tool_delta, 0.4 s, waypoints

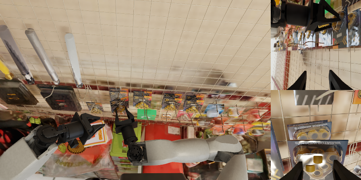R -59 946 416, -31 1 95, -95 -1 -31, 42. L -130 800 303, 70 54 47, -56 0 83, 33. Camera 1434, 1 87 49, 100 -1 0

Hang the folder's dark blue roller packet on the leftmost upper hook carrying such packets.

R504504508509500501474 L500499499501500500501
